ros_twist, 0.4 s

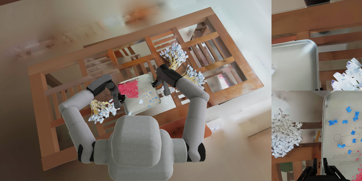R 485 -139 59, -6 16 -99, -35 92 17, 13. L 352 130 47, -29 -29 -91, -30 93 -19, 3. Camera 30 14 1274, 32 1 -95, 0 -100 -1

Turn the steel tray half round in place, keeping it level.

right_twist: {linear: {x: 0.003, y: -0.023, z: 0.110}, angular: {x: 0.08, y: -0.19, z: -0.04}}
right_gripper: {position: 0.016}
left_twist: {linear: {x: -0.017, y: -0.011, z: 0.020}, angular: {x: -0.01, y: 0.00, z: 0.17}}
left_gripper: {position: 0.000}
